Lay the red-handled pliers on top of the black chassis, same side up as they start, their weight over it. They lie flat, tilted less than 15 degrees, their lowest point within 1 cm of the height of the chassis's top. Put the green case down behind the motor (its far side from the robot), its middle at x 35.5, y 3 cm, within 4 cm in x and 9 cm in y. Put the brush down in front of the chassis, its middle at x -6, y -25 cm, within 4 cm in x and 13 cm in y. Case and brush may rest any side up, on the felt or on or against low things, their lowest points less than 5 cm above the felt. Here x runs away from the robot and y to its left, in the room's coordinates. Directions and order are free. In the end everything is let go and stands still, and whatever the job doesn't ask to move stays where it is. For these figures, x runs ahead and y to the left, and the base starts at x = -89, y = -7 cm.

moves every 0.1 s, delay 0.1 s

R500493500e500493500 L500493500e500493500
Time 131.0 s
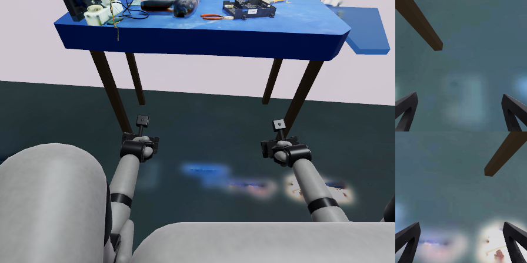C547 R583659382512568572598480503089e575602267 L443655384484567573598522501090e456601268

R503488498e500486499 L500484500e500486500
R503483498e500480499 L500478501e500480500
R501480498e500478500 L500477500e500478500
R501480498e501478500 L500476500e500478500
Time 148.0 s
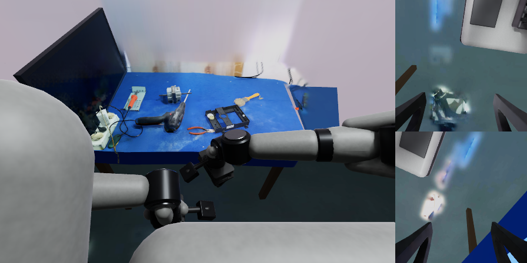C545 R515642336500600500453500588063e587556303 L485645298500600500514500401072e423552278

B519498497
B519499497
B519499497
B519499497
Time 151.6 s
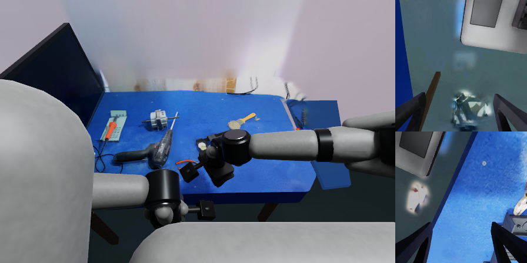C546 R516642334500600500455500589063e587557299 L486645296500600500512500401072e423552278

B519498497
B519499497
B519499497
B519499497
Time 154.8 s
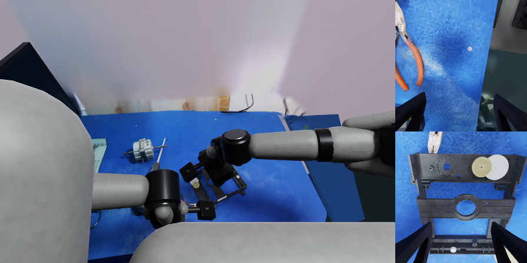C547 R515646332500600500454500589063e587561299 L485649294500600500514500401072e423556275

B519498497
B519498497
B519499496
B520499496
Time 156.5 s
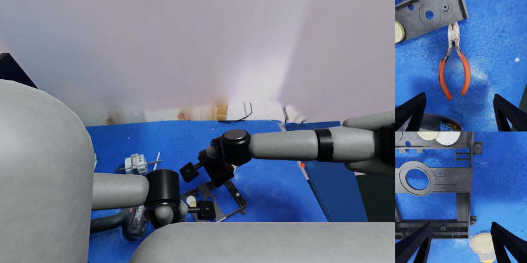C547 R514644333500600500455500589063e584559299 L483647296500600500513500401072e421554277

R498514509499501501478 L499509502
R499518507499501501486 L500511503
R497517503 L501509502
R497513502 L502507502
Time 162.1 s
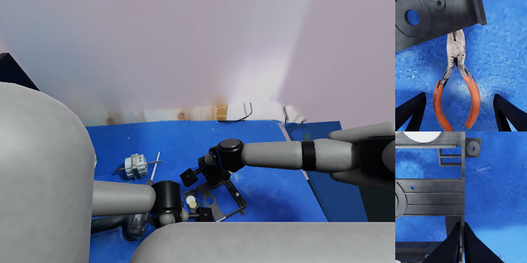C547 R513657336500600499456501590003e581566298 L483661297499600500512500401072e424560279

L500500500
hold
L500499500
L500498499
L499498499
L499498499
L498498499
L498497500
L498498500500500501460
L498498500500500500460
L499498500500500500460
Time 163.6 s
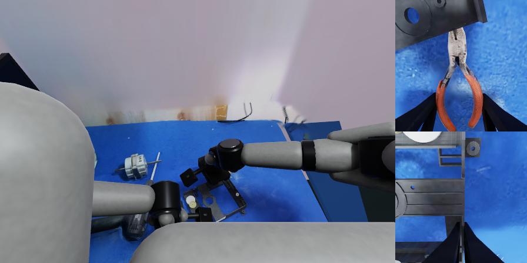C547 R513657336500600500455500590003e581566298 L482661297499600500513500401046e424560279

hold
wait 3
L498499500
L496499499
L492499499
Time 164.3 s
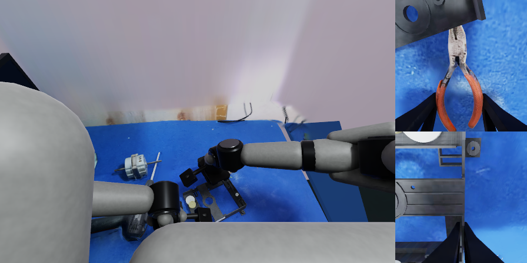C547 R512657336500600500455500589003e580566298 L481661296500600500513500401046e423559279

L489499500
L489493500500505501490
L492487500500510501490
R500499500500500500534 L496479503500516500490
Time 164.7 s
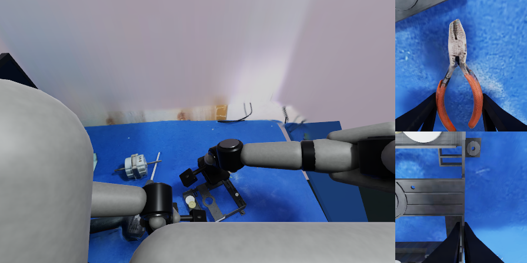C547 R512657336500600500455500589003e580566298 L478659295499600498506499400046e422553279

R500499500500500500534 L497476507501519500490
R500492500500500500526 L499476509502519500490
R500485500500500500507 L501478510502519500490
R502476502 L505484510501519500490
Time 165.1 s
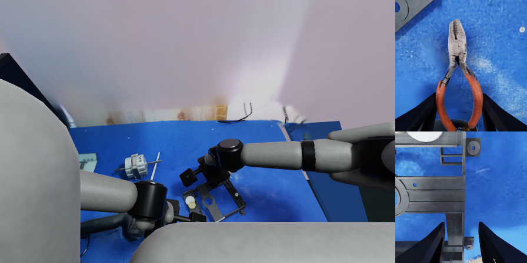C547 R512655336500600500456500590036e581565298 L477650295499600499479499402046e423541281

R505469506 L508489512501520500490
R515476514 L509494512501518500490
R523484523 L505497511501514501490
R528490525 L505498510501512501490
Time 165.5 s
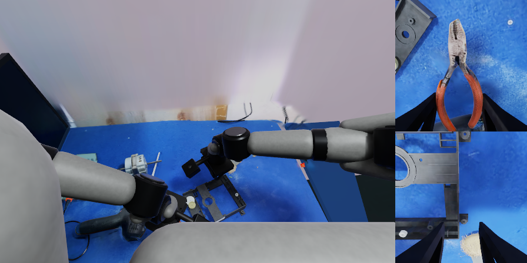C547 R516646341499600501455499589036e585560299 L481647298500600499456499410046e425534283

R521495516 L504498507501509500490
R523500518499497499511 L508499509501509500490
R524505521498492500511 L511500513500512501490
R530505526499492499506 L515499515500514501490
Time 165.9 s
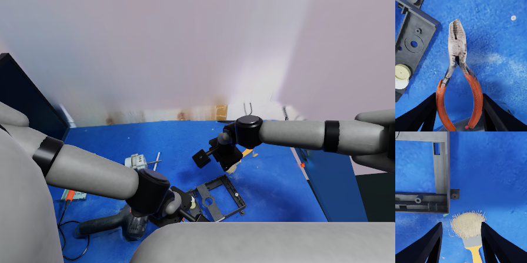C547 R524646348498600499449500586046e588557298 L485647301500600499443500418046e428532286

R531508526500491499515 L519499519501514501490
R528512525500488499515 L523500522501514500490e513505515
R526513524501488499509 L525499524501513500490e514506514
R515507514501494499500 L526499525501514500490
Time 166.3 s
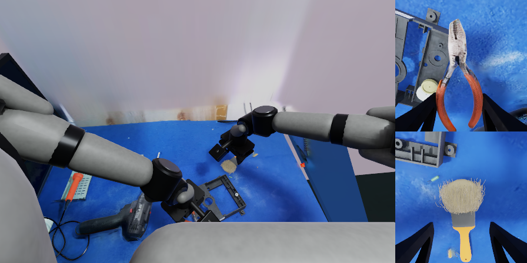C547 R537650359501600499437501577061e588556298 L493646308500600500429500430046e434533292

R500502503 L526501520500515500490
R496500500 L524500522501513500490
L514499515501507500490
L511499512501505500490
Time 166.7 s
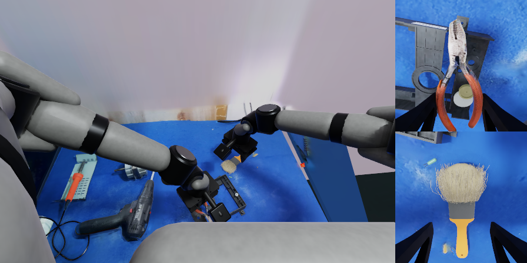C547 R537650360500600499435501576061e588556299 L502647314500600499418500443046e439535296

L511499512501506501490
L513498515501506500490
L512498512501506500490
L508499510501504501490
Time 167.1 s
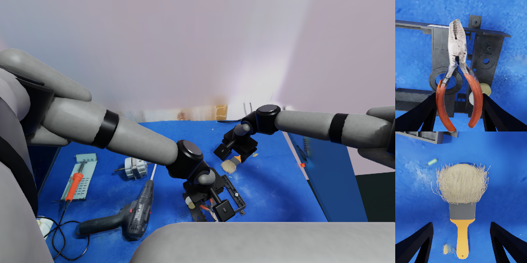C547 R537651360500600499435501576061e588556299 L505647317500600499414500449046e442535298

L507499509501504500490
L508499510501504500490
L507499510501503500490
L508499509501503500490
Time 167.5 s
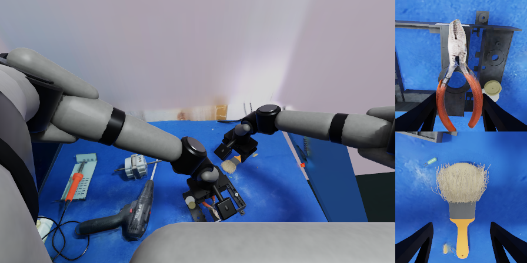C547 R537651360500600499435501576061e588556299 L508647319500600499412500453046e444536300

L505499507
L503499505
L502499504
L501499504
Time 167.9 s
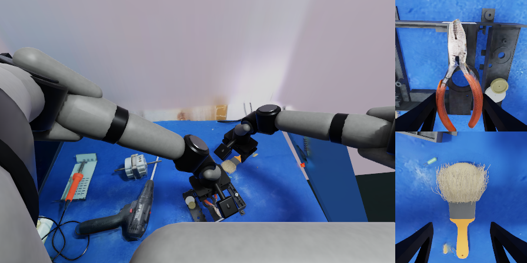C547 R537651360500600499435501576061e588556299 L509647320500600500411500455046e445536300

L501499504
L501499504
L501499503
L501499502
hold
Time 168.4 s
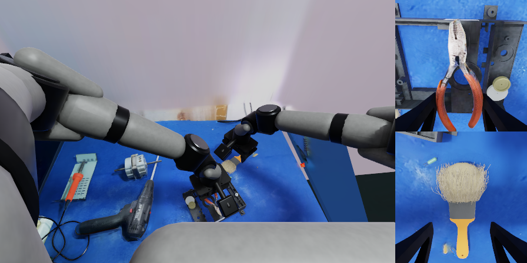C547 R537651360500600499435501576061e588556299 L509647320500600500411500455046e445536300

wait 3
L500501498500501500490
L499504496500503500490
L499504496
L498506495500502500490
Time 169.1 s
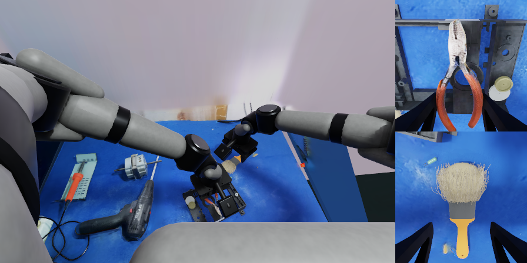C547 R537651360500600499435501576061e588556299 L509648320500600500410500457046e446537301

L498507495
L499506495499502500490
L500505497
L500505499
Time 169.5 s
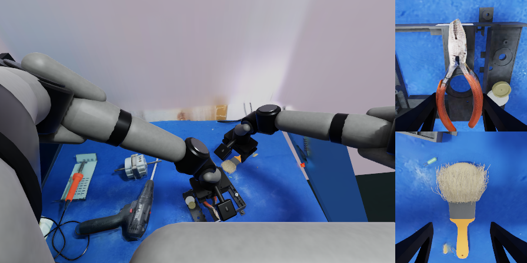C547 R537651360500600499435501576061e588556299 L509650319499600500409499459046e446538301

L500506499
L501505498
L501504498
L501503498
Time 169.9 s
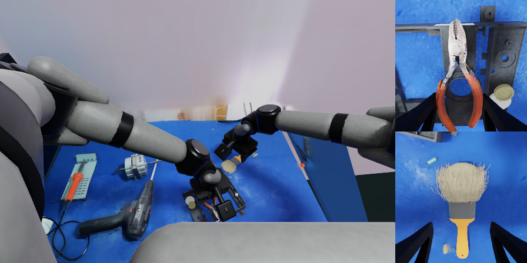C547 R537651360500600499435501576061e588556299 L509652319499600500409499459046e447539301

L500504499
L500500500
L500500500
hold
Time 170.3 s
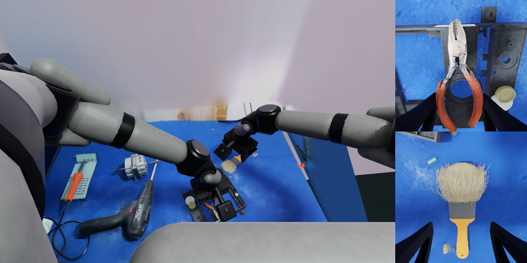C547 R537651360500600499435501576061e588556299 L509652319499600500409499459047e447540301

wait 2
L500499500
L500499500500500500519
L499500499500500501519
L499500499500500501517
hold
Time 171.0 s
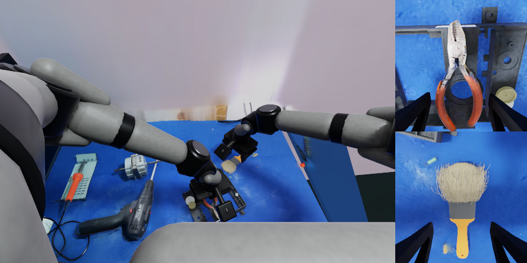C547 R537651360500600499435501576061e588556299 L509652319499600500409499459064e447540301

hold
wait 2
L500492500
L500485500
L499473500
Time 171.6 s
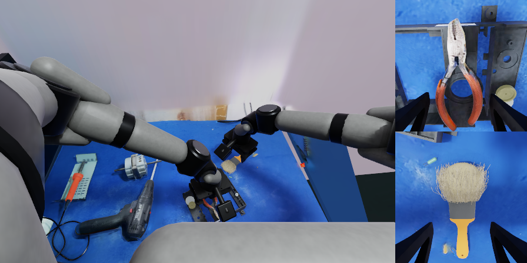C547 R537651360500600499435501576061e588556299 L509650320499600501408499460064e447537301

L498464499
L499474502
L500489504
L499498498
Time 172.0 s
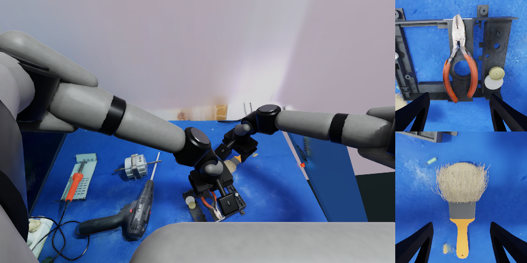C547 R537651360500600499435501576061e588556299 L509641320499600502408500460064e445531300

L499499497
L499499497
L498499497
L499499499
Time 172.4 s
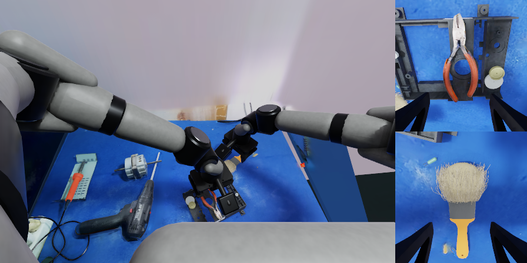C547 R537651360500600499435501576061e588556299 L509641320498600501409499459064e445531300

hold
hold
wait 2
R499502500
R498504499
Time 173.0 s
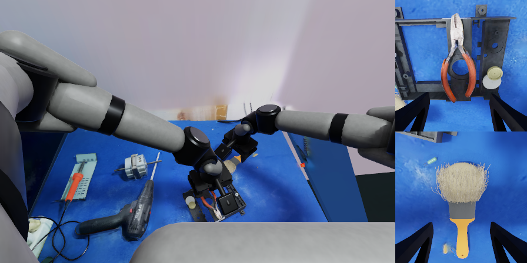C547 R537651360500600499435501576061e588557299 L508641320498600501409499459064e445531300

R498505498
R498506499
R500507500
R499506499
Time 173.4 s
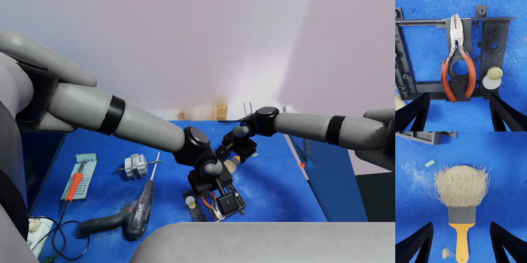C547 R537654360501600499435501576061e587558299 L508641320498600500409499459064e445531300

R499505500
R499506501
R499506500
R499506499
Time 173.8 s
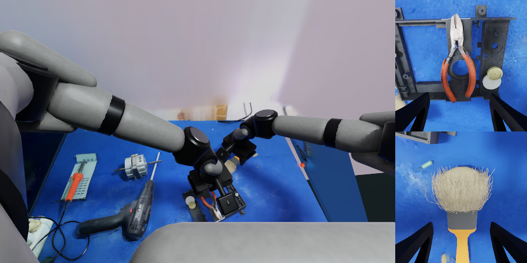C547 R537656360501600499435501576061e586560299 L508641320498600500409499459064e445531300

R499506500
R499505501
R499505500
R498504500
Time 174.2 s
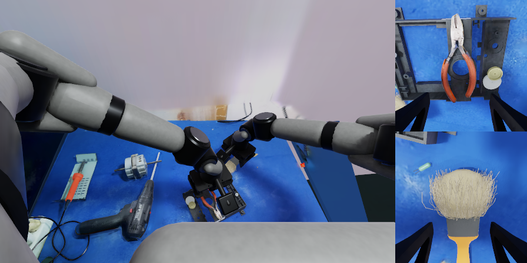C547 R537659360500600499435501576061e585561299 L508641320498600501409499459064e445531300

R499504500
R499503500
R499503500
R499503500
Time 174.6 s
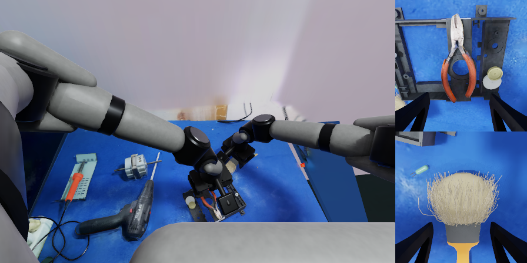C547 R537660360500600499435501576061e584562299 L508641320498600501409499459064e445531300

R499503500
R499502500
R500500500
hold
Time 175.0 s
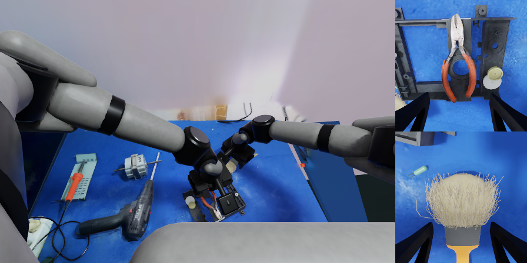C547 R536661360500600499435501576061e584563299 L508641320498600501409499459064e445531300

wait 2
R500499500
hold
R500499500500500500460
R500499500500500500460
R500499499500500500472
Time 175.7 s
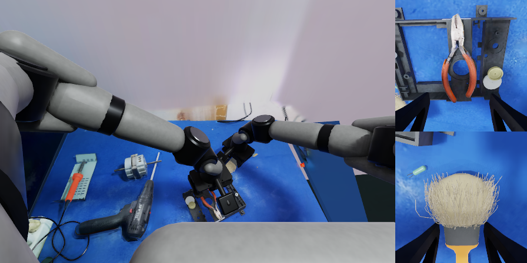C547 R536661360500600500435500576033e584563299 L508641320498600501409499459064e445531300

R500499499500500500487
R499499499500499500487
R499499499500499500487
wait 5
R499495501
R499492500
R499484500
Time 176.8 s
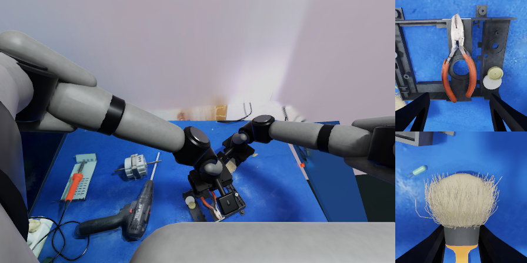C547 R536660360500600500435500576033e584562299 L508641320498600501409499459064e445531300

R500478500
R500483501
R500493499
R500499497
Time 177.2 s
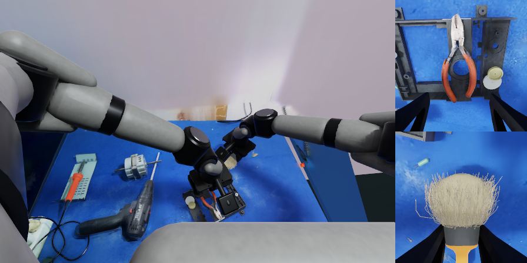C547 R536654361500600502434499575033e586559299 L508641320498600501409499459064e445531300

R499499496
R499499497
R499499497
R499499498
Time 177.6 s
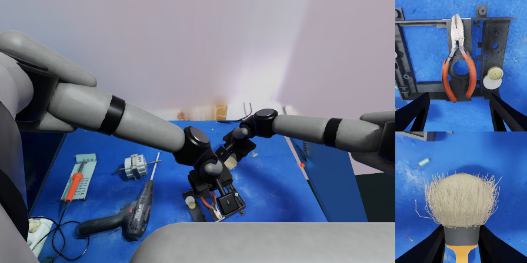C547 R536655360500600501435500576033e586559299 L508641320498600500409499459064e445531300

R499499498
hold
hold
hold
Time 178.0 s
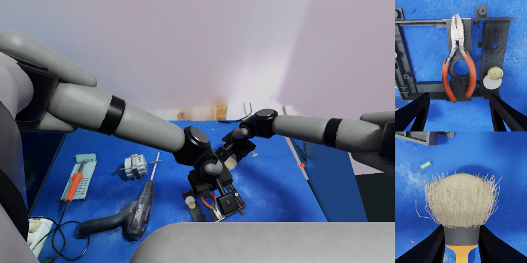C547 R536655360500600500435500576033e587558298 L508641320498600500409499459064e444530299

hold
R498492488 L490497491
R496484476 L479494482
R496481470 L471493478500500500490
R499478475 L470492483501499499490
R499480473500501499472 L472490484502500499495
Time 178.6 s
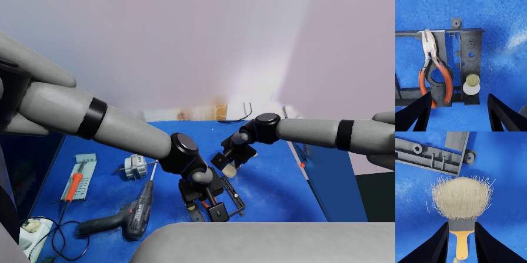C547 R533649348499600499435500576017e592555295 L499639311498600498409498458053e439526294

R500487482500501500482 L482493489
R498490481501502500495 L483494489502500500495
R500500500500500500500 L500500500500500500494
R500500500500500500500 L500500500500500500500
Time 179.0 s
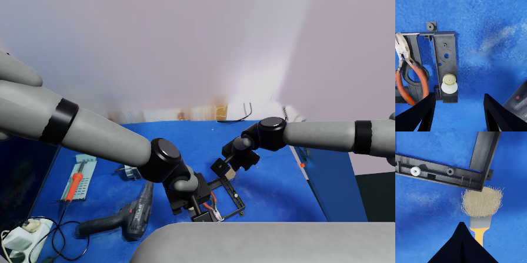C547 R532646339500600498435502576000e596552293 L493638305498600498409497459047e435522290

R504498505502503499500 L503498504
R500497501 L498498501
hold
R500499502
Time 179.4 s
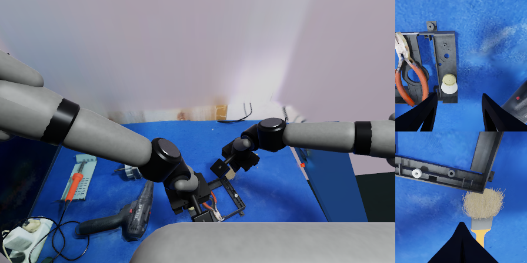C547 R533646341500600499437501577000e596552293 L493638307498600498409497458047e435523290

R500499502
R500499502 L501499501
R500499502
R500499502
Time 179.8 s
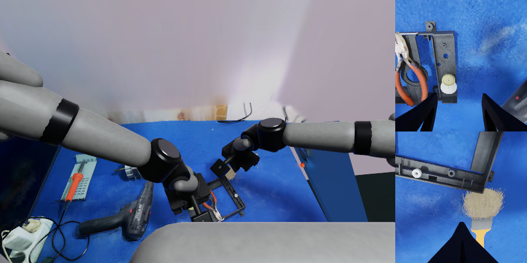C547 R533646341500600499437501577000e596552293 L493638307498600498409498459047e435522290

R502499512500499500540
R503499521500498500540
R505499524501499500540
R503499514500500500532
R503505509500500500519
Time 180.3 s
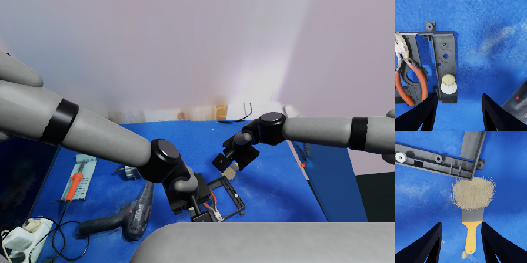C547 R534646347500600499435500576053e594552294 L493638307498600498409498459047e435522290

R503507510500500500508
R503507510
R502507508
R502506508
